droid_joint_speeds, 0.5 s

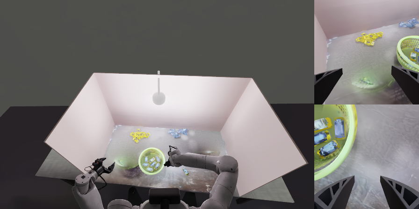R joints -10 -51 -19 -107 134 31 -55, 385 -75 113, 21 9 -97, 38 -93 -1, 41. L joints 103 -73 -140 -113 14 35 -81, 366 411 229, 76 -31 -56, -39 -92 -3, 90. Camera -52 13 1322, 68 2 -73, 1 -100 -2

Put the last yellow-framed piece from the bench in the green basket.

[0.02, 0.41, -0.11, -0.20, -0.35, 0.19, 0.27, 0.54, 0.00, 0.00, 0.00, 0.00, 0.00, 0.00, 0.00, 0.00]
